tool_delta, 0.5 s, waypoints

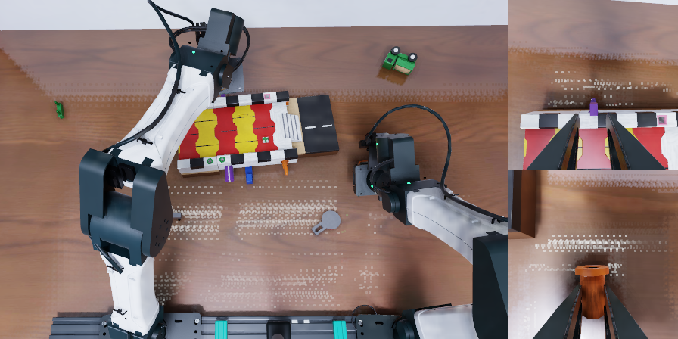R 242 778 288, -3 85 52, 100 -1 6, 19. L -91 659 463, -6 84 54, 100 1 9, 27. Camera 794, -2 93 35, 100 2 0

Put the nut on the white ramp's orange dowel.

R521495465500498500481 L511448520503498497515
